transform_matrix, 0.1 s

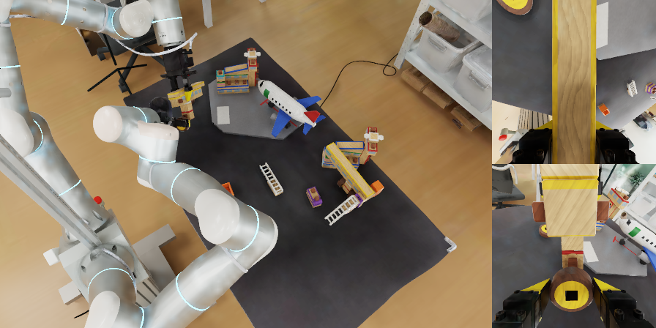R 447 189 138, 63 24 -74, 66 -67 34, 51. L 500 259 174, -23 -62 -75, 66 -66 35, 31. Camera 181 -611 1260, 28 41 -87, 83 -56 0
right matrix: 0.418 0.659 0.625 0.447 0.700 -0.672 0.240 0.189 0.578 0.338 -0.743 0.138; gripper: 0.051
left matrix: 0.712 0.663 -0.233 0.500 0.415 -0.664 -0.623 0.259 -0.567 0.346 -0.747 0.174; gripper: 0.031

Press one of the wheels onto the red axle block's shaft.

right matrix: 0.417 0.660 0.625 0.447 0.700 -0.672 0.243 0.191 0.580 0.336 -0.742 0.140; gripper: 0.012
left matrix: 0.711 0.663 -0.236 0.500 0.412 -0.664 -0.623 0.259 -0.570 0.346 -0.745 0.174; gripper: 0.000
